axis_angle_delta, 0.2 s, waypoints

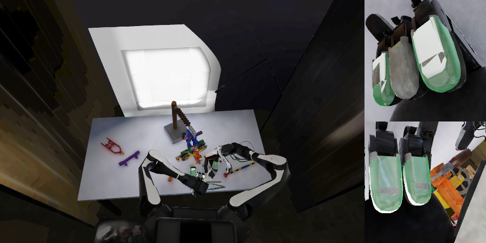R 281 -110 53, -70 69 -18, -60 -43 67, 49, tips 43 114 76, 49 39 82, 24 79 11, 36 79 -5, 51 78 -21. L 304 -14 85, 93 35 -12, -10 -5 -99, 35, tips 20 -107 68, 22 -43 71, 16 -78 7, 32 -76 -5, 50 -74 -17. Camera -192 45 1306, 56 2 -83, 3 -100 0

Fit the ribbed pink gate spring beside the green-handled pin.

right position: 0.0 0.0 0.0; rotation: 0.95 -0.29 0.08 0.1; gripper: 5.5; thumb: 0.0 -0.1 0.0; index: 0.0 0.0 0.0
left position: -2.4 1.1 1.3; rotation: -0.62 -0.22 0.75 5.3; gripper: 4.1; thumb: 0.0 0.0 0.0; index: 0.0 0.0 0.0
